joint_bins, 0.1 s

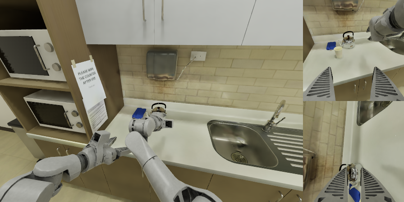R joints -31 25 -31 -69 53 51 -56, 692 -55 231, 79 -36 -50, -52 4 -85, 39. L joints 78 19 -12 -147 -10 57 -27, 497 169 229, 77 -40 -50, -46 -89 0, 119. Base. Camera 54 22 732, 87 1 -50, 0 -100 -1

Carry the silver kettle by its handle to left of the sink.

128 128 128 128 128 128 128 85 128 128 128 128 128 128 128 253 132 127 129
